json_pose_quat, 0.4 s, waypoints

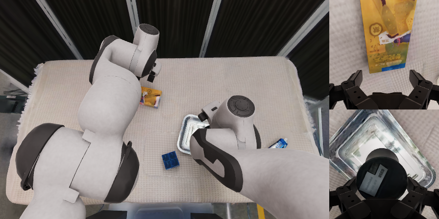R 412 -234 83, -2 0 -100, 55 -84 0, 85. L 654 123 63, -17 30 -94, -94 23 24, 84. Camera 229 -46 854, 36 2 -93, 2 -100 -1
{"right": {"position": [0.412, -0.234, 0.083], "rotation": [0.000, -0.958, -0.286, 0.008], "gripper": 0.085}, "left": {"position": [0.654, 0.123, 0.063], "rotation": [0.026, -0.595, 0.784, 0.175], "gripper": 0.084}}

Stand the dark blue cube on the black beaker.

{"right": {"position": [0.362, -0.219, 0.133], "rotation": [-0.001, -0.962, -0.272, 0.001]}, "left": {"position": [0.655, 0.123, 0.063], "gripper": 0.085}}
